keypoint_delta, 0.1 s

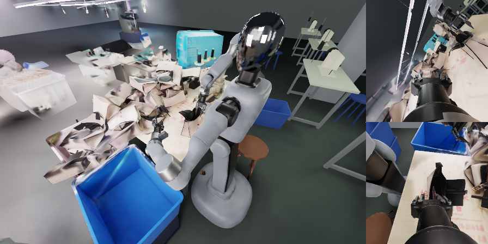R 139 782 957, -22 91 -36, -87 -1 50, 39. L -176 712 834, -4 3 100, 58 81 0, 59. Camera 928, 1 67 74, 100 -1 0

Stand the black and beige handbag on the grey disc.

R500527500506499496498500501 L502504503515486503481505498
